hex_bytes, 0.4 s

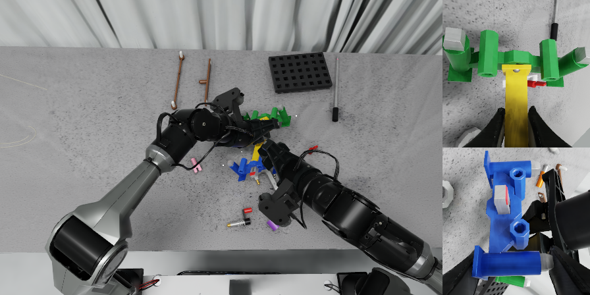R 107 566 201, -37 69 62, -64 -68 37, 54. L 98 624 283, 66 69 29, 72 -69 -2, 18. Camera 740, 0 93 37, 100 0 0

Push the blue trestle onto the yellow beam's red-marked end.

7F48038068087F380D51B8287FA7F97FB83180AFFF
